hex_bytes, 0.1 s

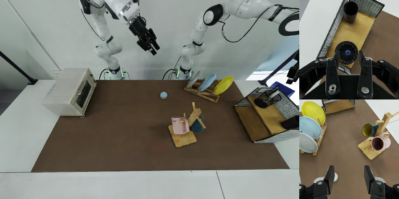R 36 311 554, 66 71 -26, -37 1 -93, 50. L 788 420 447, 15 92 -35, -91 -1 -42, 42. Camera 799, 1 80 60, 100 -1 0

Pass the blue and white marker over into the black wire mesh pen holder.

8008008008008008006D18008008007FA808807847
